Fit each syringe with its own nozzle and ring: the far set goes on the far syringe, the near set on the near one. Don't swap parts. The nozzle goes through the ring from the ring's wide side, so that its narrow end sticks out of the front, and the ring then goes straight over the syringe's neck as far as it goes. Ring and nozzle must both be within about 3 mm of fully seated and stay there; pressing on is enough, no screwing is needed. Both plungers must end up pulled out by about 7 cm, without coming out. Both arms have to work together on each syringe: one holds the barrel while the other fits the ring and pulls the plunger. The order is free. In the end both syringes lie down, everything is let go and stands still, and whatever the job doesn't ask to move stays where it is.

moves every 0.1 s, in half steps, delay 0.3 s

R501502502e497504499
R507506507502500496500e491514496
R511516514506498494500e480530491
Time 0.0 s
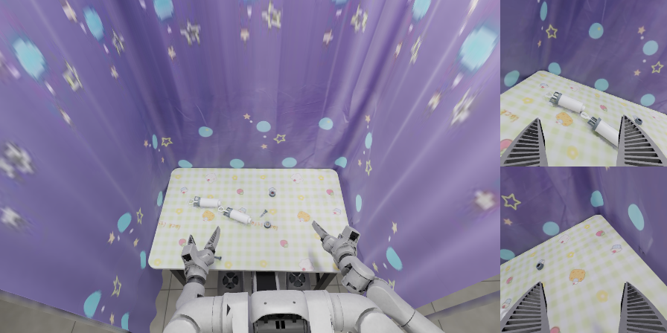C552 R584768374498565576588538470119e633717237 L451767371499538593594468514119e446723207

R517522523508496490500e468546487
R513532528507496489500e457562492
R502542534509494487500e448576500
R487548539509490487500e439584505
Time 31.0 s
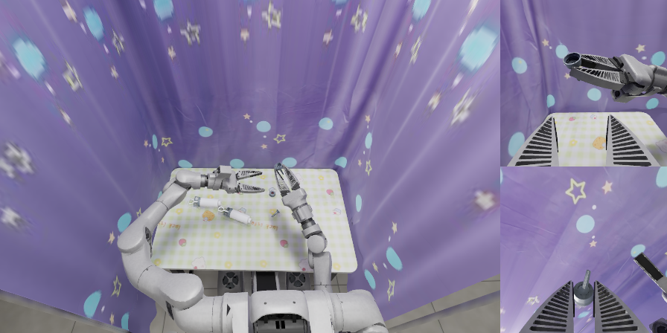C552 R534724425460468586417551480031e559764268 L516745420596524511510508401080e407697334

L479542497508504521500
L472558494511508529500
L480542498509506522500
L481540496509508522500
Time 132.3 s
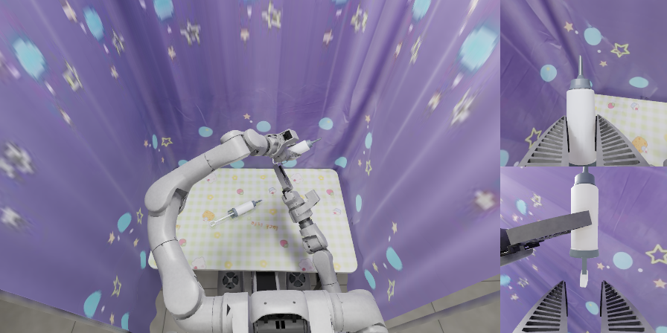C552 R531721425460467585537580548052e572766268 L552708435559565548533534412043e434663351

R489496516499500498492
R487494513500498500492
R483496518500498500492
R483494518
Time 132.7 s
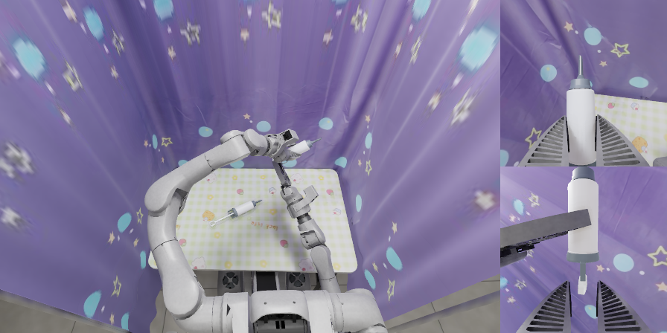C552 R530719429461467586537580548039e571767273 L551708435559565548533534412043e434663351

R485496514
R488500507
R490502504
R492504503499500498495
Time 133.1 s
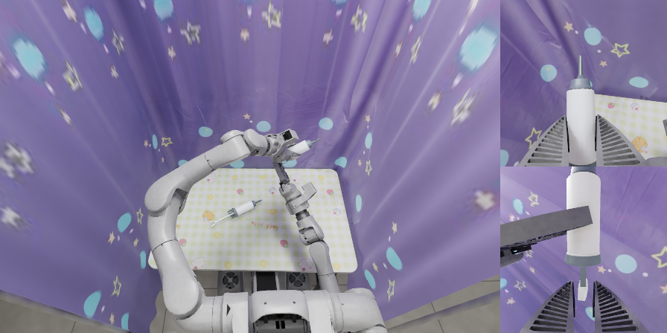C552 R529718433460466585536580548030e571767276 L551708435559565548533534412043e434663351

R491504501499500498495
R493504500499500498492
R493504500497500499492
R494502499500500500492
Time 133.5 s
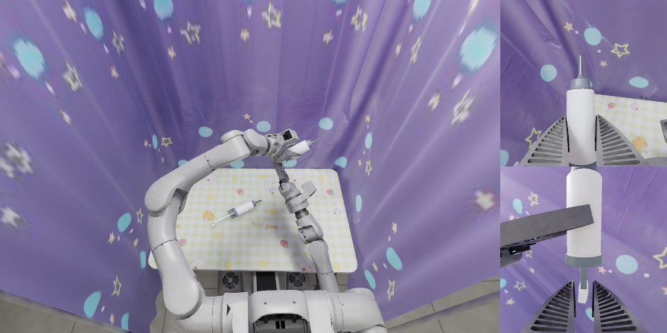C552 R528717434460466585537579549026e570767277 L551708435559565548533534412043e434663351

R497502499500500500492
R500502500500500500493
R500500500500500500495
R500500500500500500495
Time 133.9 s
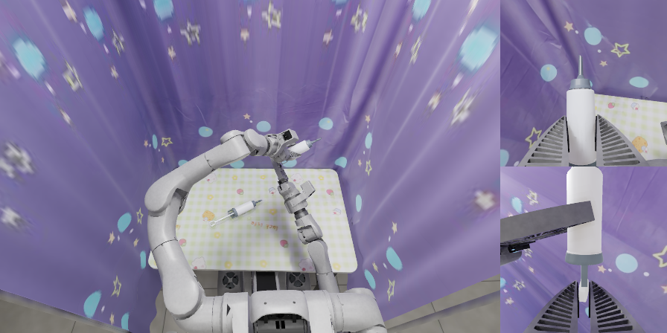C552 R528718434460467585537580548016e570767277 L551708435559565548534534412043e434663351

R492506498500500500506
R485510498
R479512497
R478514495
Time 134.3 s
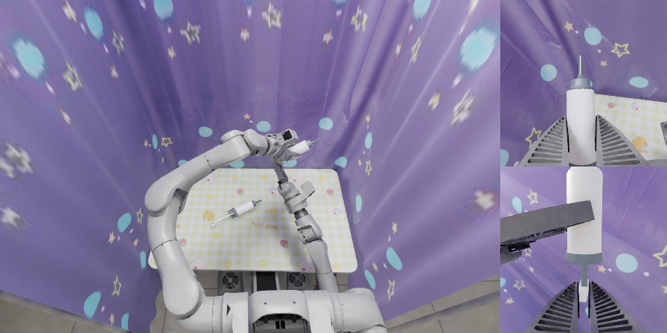C552 R527718434460467585537580548015e570767277 L551708435559565548534534412043e434663351

R483510496
R485510495
R482512495
R483510496
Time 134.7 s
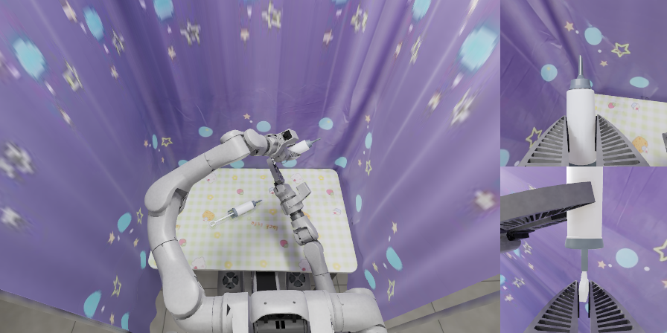C552 R523720433460467585537580548015e568767276 L551708435559565548534534412043e434663351

R483510496
R483510496
R486508497
R489508497
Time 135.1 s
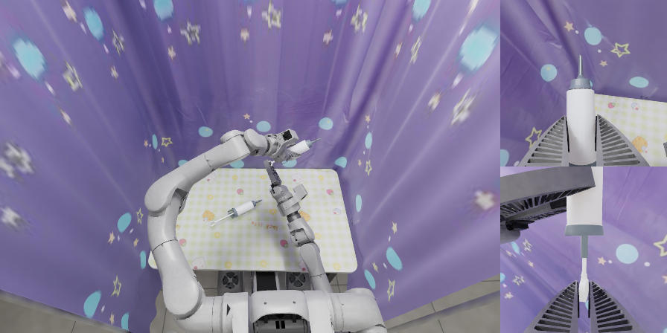C552 R520722432460467586537580548015e566766275 L551708435559565548534534412043e434663351

R493504497
R493504497
R491506496
R489506497
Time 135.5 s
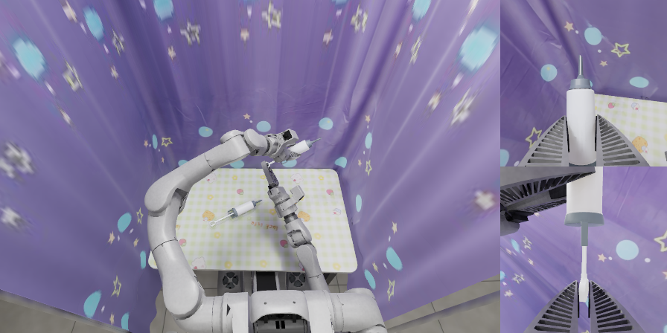C552 R517724432460467585537580548015e565766275 L551708435559565548534534412043e434663351

R492506498
R492504498
R493504497
R493504497
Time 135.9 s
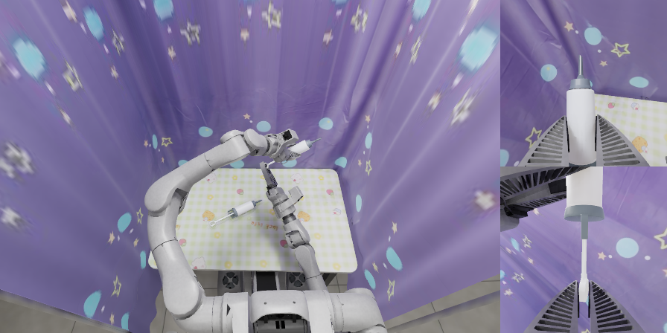C552 R516725432460467586537580548015e564766275 L551708435559565548534534412043e434663351

R493504497
R494504499
R494502499
R493504497
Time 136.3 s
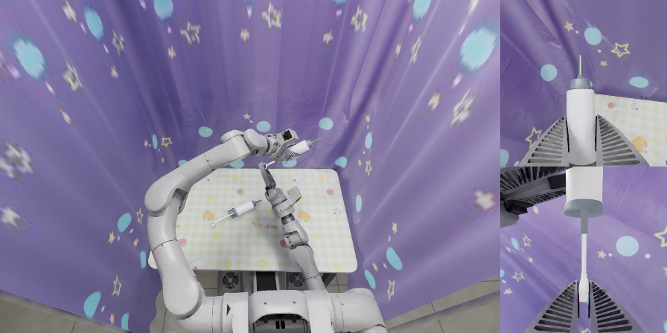C552 R514725431460467586537580548015e564766274 L551708435559565548534534412043e434663351

R493504497
R493504497
R493504497
R496502498
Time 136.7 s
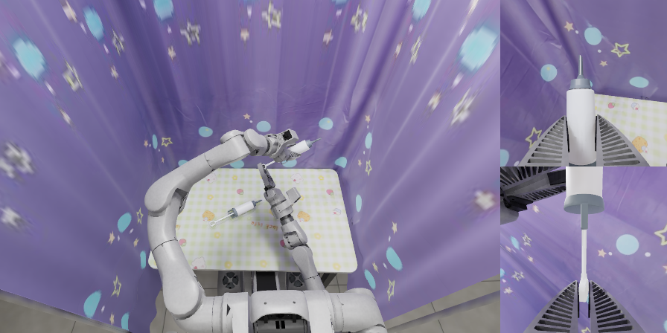C552 R513726431460467586537580548015e563766274 L551708435559565548534534412043e434663351

R496502498
R493502497
R496502498
hold
